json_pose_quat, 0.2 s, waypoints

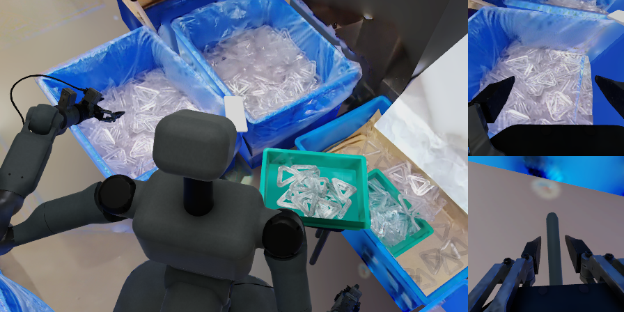R 118 -532 16, 63 -31 -71, -41 -91 3, 35. L 422 453 527, 76 -30 -58, -38 -92 -2, 101. Camera -434 -190 1720, 53 13 -84, 23 -97 0
{"right": {"position": [0.118, -0.532, 0.016], "rotation": [0.093, 0.906, -0.186, 0.368], "gripper": 0.035}, "left": {"position": [0.422, 0.453, 0.527], "rotation": [0.080, 0.870, -0.179, 0.452], "gripper": 0.101}}

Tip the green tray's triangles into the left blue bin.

{"right": {"position": [0.118, -0.531, 0.023], "gripper": 0.036}, "left": {"position": [0.422, 0.443, 0.530], "rotation": [0.081, 0.865, -0.199, 0.453]}}
